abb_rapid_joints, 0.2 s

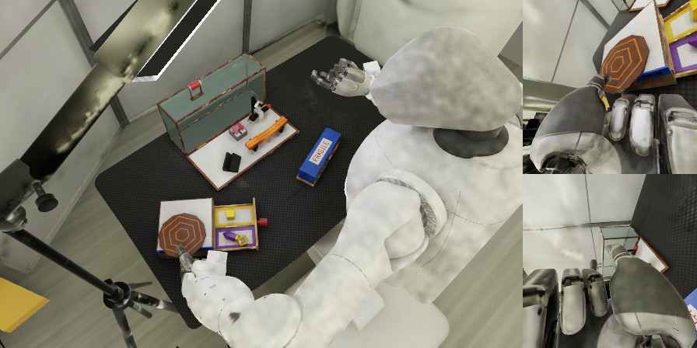R joints 6 -31 79 110 135 -31 1, 496 -143 233, 99 7 -11, -1 -78 -62, 34, tips -42 -76 200, -38 -116 199, -18 -77 99, 1 -78 93, 19 -85 82. L joints 62 -99 -13 99 44 -11 -10, 343 514 75, 90 -34 -29, -27 11 -96, 35, tips -49 76 197, -48 121 199, -21 74 101, -1 77 95, 18 83 84. Camera -48 557 1043, 40 -33 -86, -64 -76 0
T_ROB_R: MoveAbsJ [6.1,-30.6,79.3,110.2,135.1,-31.1,0.8], vmax, fine, tool0;
T_ROB_R: g_MoveTo 34.0;
T_ROB_R: Set_thumb [-41.8,-75.9,199.6];
T_ROB_R: Set_index [-38.2,-115.6,199.1];
T_ROB_R: Set_middle [-18.4,-76.9,99.4];
T_ROB_R: Set_ring [1.3,-78.3,93.1];
T_ROB_R: Set_little [19.0,-84.8,81.8];
T_ROB_L: MoveAbsJ [61.5,-99.2,-12.8,99.0,44.1,-11.4,-9.8], vmax, fine, tool0;
T_ROB_L: g_MoveTo 35.2;
T_ROB_L: Set_thumb [-48.5,76.2,197.2];
T_ROB_L: Set_index [-47.6,121.1,198.8];
T_ROB_L: Set_middle [-20.9,74.0,101.2];
T_ROB_L: Set_ring [-0.9,76.6,94.7];
T_ROB_L: Set_little [17.5,83.0,83.5];

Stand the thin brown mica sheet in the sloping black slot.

T_ROB_R: g_MoveTo 35.6;
T_ROB_R: Set_thumb [-41.7,-76.3,199.5];
T_ROB_R: Set_index [-38.1,-115.1,199.0];
T_ROB_L: MoveAbsJ [60.1,-97.0,-17.4,95.7,47.2,1.5,-2.9], vmax, fine, tool0;
T_ROB_L: g_MoveTo 33.9;
T_ROB_L: Set_ring [-1.0,76.7,94.6];
